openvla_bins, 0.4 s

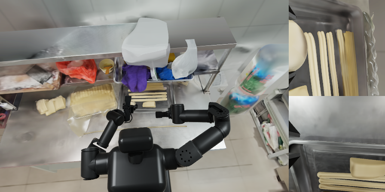R 204 128 1389, 0 1 100, -6 -100 1, 27. L -114 72 1474, 9 -30 95, 99 9 -7, 81. Camera 1373, -1 -51 -86

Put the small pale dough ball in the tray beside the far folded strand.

128 128 128 128 128 128 65 132 130 146 128 128 128 181
